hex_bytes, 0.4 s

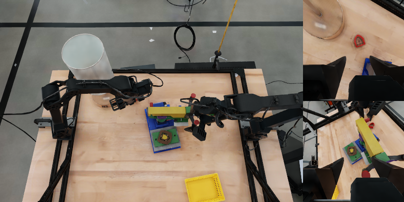R 146 836 271, -62 79 4, 31 20 93, 70. L -111 952 414, 0 97 22, 92 -9 38, 56. Camera 1049, -1 92 40, 100 1 0

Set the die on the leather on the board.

6B689C6D68B09138432308688618CC8D4834674485
